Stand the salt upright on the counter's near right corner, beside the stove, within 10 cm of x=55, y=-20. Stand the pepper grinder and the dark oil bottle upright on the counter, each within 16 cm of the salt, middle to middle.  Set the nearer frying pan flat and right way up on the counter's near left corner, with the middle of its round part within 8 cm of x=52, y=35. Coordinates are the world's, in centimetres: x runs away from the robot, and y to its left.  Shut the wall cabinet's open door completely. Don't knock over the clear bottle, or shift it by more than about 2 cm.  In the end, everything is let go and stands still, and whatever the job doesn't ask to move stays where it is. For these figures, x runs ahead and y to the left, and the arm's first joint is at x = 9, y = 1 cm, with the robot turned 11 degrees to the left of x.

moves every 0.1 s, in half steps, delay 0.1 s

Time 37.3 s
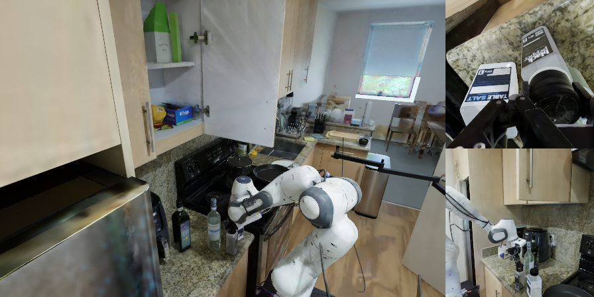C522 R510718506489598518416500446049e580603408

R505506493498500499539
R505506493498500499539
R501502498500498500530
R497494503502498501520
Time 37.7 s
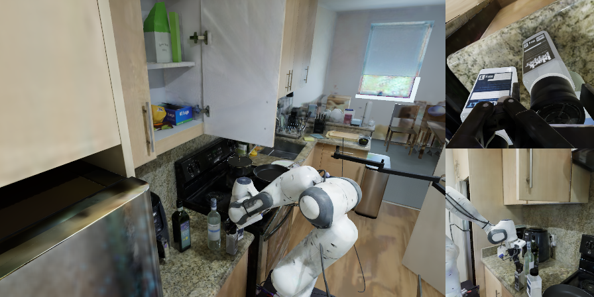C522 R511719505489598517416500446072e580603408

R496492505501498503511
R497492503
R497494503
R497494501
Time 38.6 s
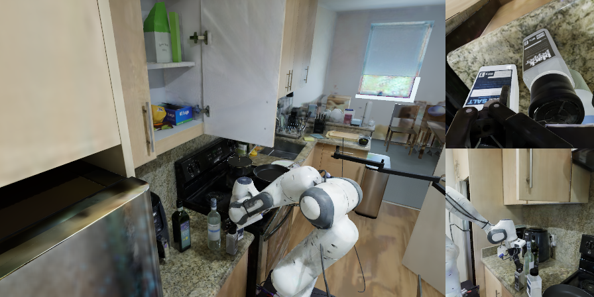C522 R511718506489598518416500445088e581603407

R493446506504500506500
R486390514511502511500
R487372490508500507500
R493374458499498502500
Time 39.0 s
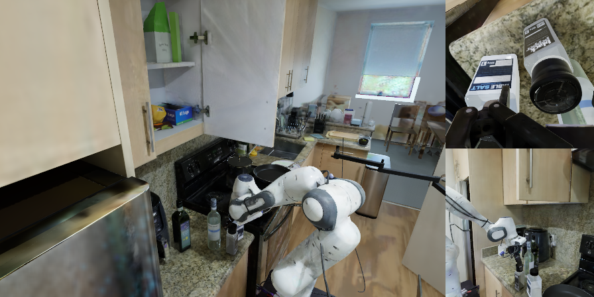C522 R509711508486597522416500445088e583604405

R451394429499492502500
R406410413502488505500
R363422411506484507500
R344430412508484507500
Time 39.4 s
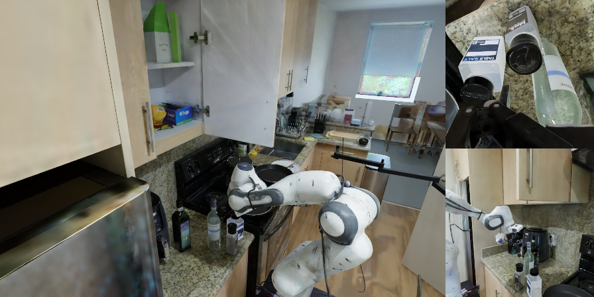C522 R502694501481595524420499440088e591607397

R332432431508484507500
R324432449507484509500
R323434490511482511500
R320438525512482513500
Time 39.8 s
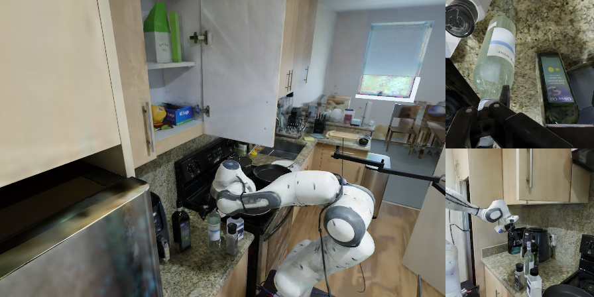C522 R479681489473592528427499431088e590607398

R340450565512482513500
R360460593511482511500
R393474600510484508500
R417482596508486507500
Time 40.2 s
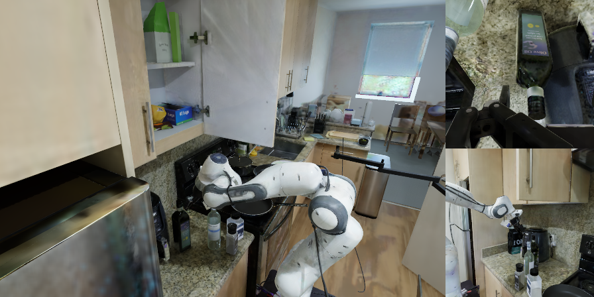C522 R459671496463587532434500425088e581603406

R439490572504490506500
R454496551502492505500
R466500525499494502500
R472504510
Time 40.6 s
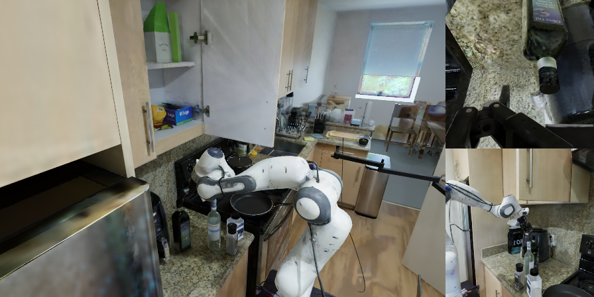C522 R452668507459585533438501422088e573602413

R477508504
R478510500
R480512501
R482514501
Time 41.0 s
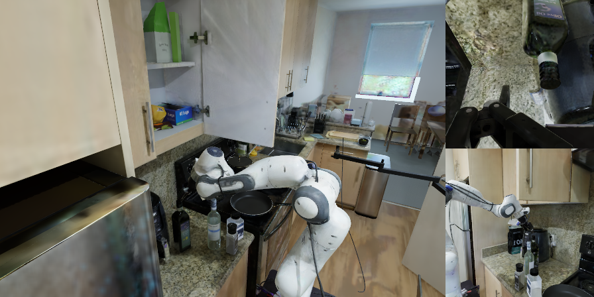C522 R451667508458585533439501421088e572601414

R484512502
R488508502
R493504501
hold
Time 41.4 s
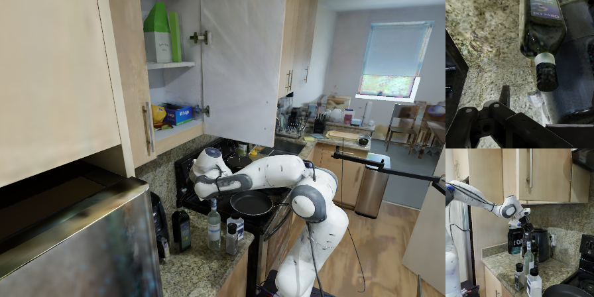C522 R449669508459585532439500421088e571601416

hold
R503496499
R503498499
R503498499
R503498497
R503498497
R503500497
R503500497
R503500497
R503500497
R503500497
R503500497
R503500497
R503502497
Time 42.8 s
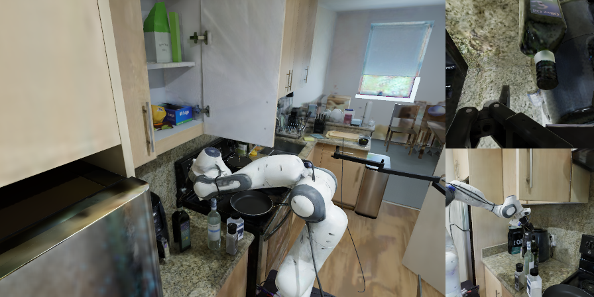C522 R449668508458585532439500421088e570601416

R503502497
R503504497
R503502499
hold
hold
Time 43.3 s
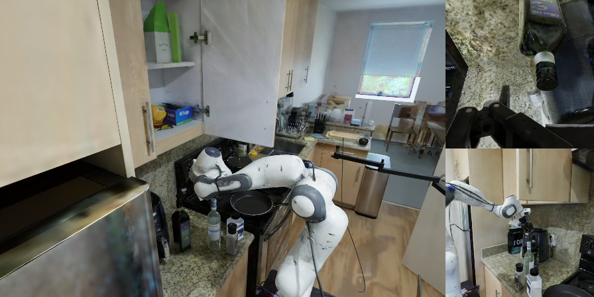C522 R449668508458585532439500421088e570601416

hold
R491530505
R482558512497500497500
R471574519
R460580525
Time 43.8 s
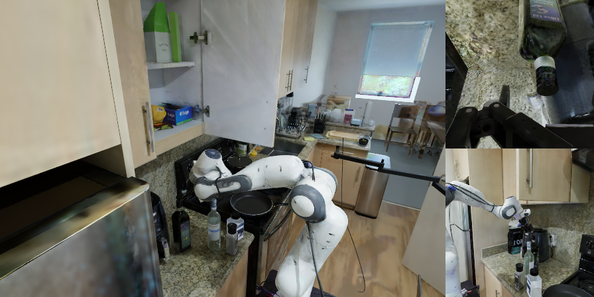C522 R449672508459585532439500421088e570601416

R451576530
R449570531
R450558529502500501500
R450548529
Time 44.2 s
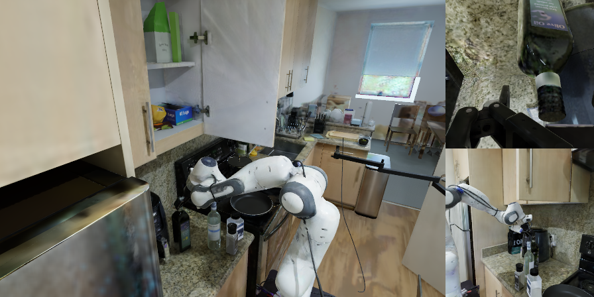C522 R445682510459586531439500420088e563602421

R455530527501500503500
R460518525501502503500
R468508522501502503460
R474502517501502503460
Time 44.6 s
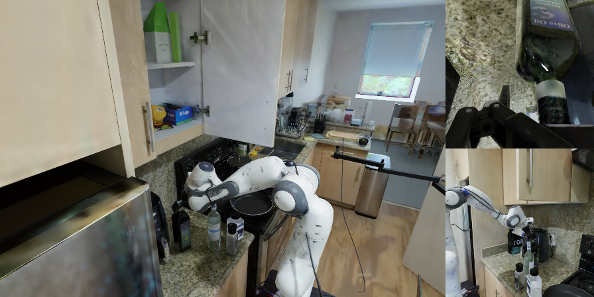C522 R442687512458585532440500420086e559602424

R477500515499502502460
R478500513499502502460
R480502512500502500460
R480502512500502500460
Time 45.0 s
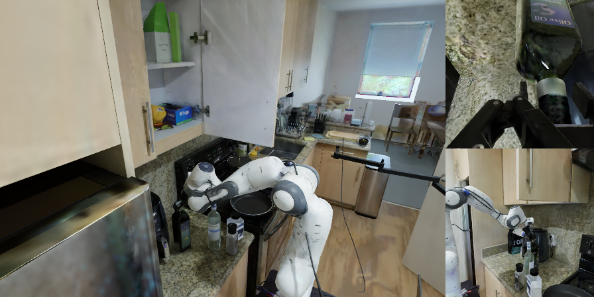C522 R441687513458585532440500420048e558602424

R480502512500502500460
R486504509500502500467
R491504505500502500470
R495504502498500499470
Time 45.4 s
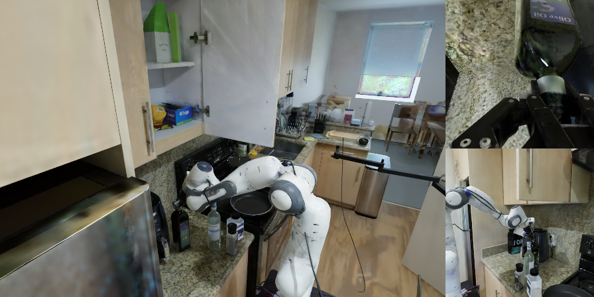C522 R439687514458585532439500420030e557603425

R500504500498500499470
R501504498
R503504497
R503504497
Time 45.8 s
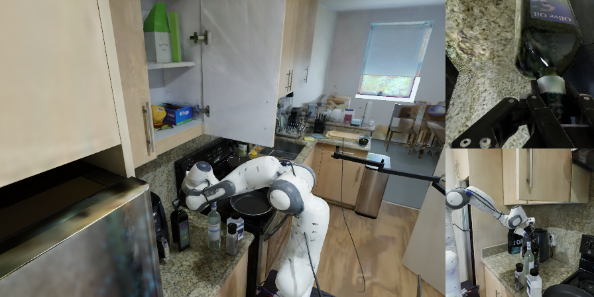C522 R438687515457584532439500420030e556603426

R503504497
R500476500500500500490
R495446502503500503490
R498438499501500503490
R500428500502500501490
R500426500
R500426500503500503490
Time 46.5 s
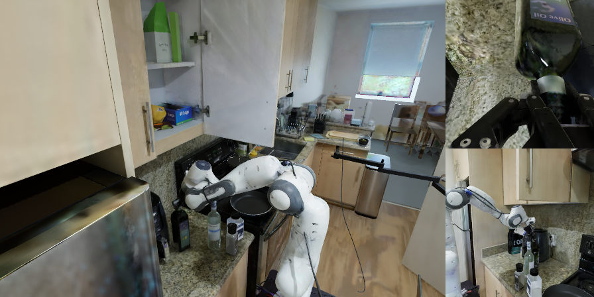C522 R439687514459586531439500421030e556603426

R497426501504500506490
R497426501506500507490
R495426502506500507490
R495428502505500509490
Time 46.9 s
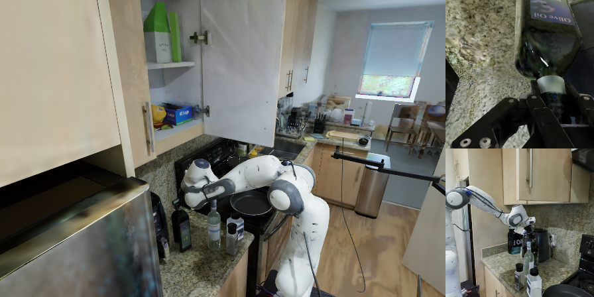C522 R439687514461587530439500421030e556603426

R495428502507500509490
R495428502507500509490
R497434501506500507490
R501450498504500506490
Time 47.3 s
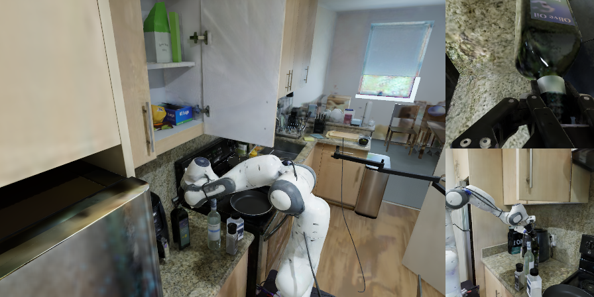C522 R438682514459586531439500421030e557603425

R505474498
R505498498
R503512499
R502518501
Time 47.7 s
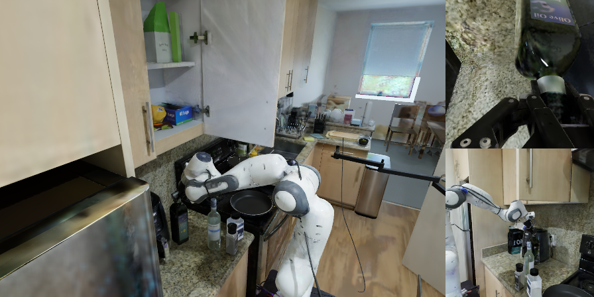C522 R438676514457584532439500421030e560602423

R502516501
R499510502
R496504505
R495500507
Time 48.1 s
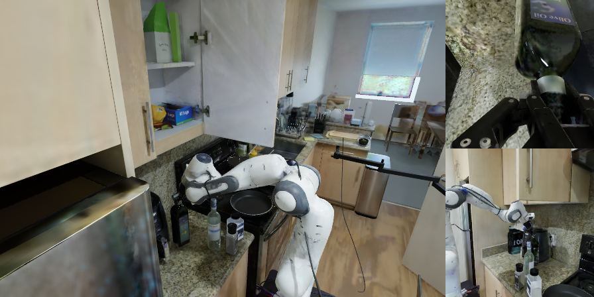C522 R439678513458585532439500421030e560602424

R493498506
R493498506
R493496506
R496498505
R496498505
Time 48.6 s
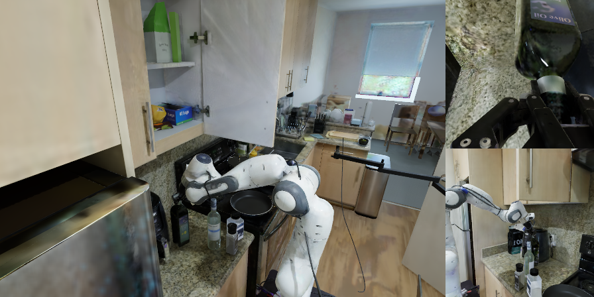C522 R439678514458585532439500421030e559602424

R497498503
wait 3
R509498521500504500490
R518498542500508500490
R543498582501514498490
